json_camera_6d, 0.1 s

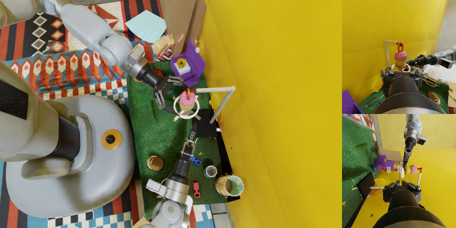R 82 42 663, 31 -90 31, 2 -32 -95, 11. L 52 -29 670, 78 61 10, -57 77 -27, 88. Camera 848, 0 -35 -94
{"right": {"position": [0.082, 0.042, 0.663], "rotation": [-0.950, -0.300, 0.087, 0.016, -0.325, -0.946], "gripper": 0.011}, "left": {"position": [0.052, -0.029, 0.670], "rotation": [0.245, -0.158, -0.957, -0.573, 0.773, -0.274], "gripper": 0.088}}

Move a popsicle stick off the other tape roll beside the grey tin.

{"right": {"position": [0.081, 0.042, 0.663], "rotation": [-0.950, -0.300, 0.086, 0.018, -0.326, -0.945], "gripper": 0.010}, "left": {"position": [0.052, -0.026, 0.675], "rotation": [0.247, -0.158, -0.956, -0.576, 0.769, -0.276], "gripper": 0.077}}
